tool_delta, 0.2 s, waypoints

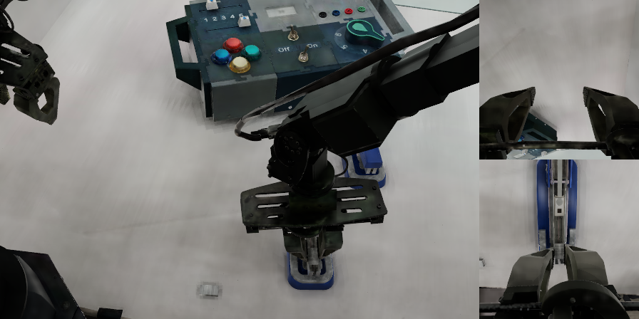R 90 522 255, 13 99 -7, 99 -14 0, 11. L -258 404 390, 7 98 17, -90 -2 44, 68. Camera 567, 0 80 61, 100 0 0

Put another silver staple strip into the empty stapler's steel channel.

R496499496500500500495 L501500500499500500500
